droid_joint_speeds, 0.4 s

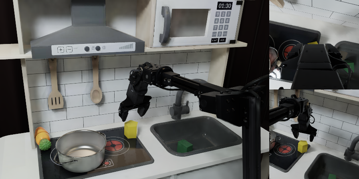R joints 6 14 -9 0 63 -3, 413 41 75, 37 4 -93, 16 -99 2, 52. Camera -199 326 419, 84 -40 -37, -41 -91 4

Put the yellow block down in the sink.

[0.00, 0.05, 0.16, 0.00, -0.21, -0.03, 0.00]
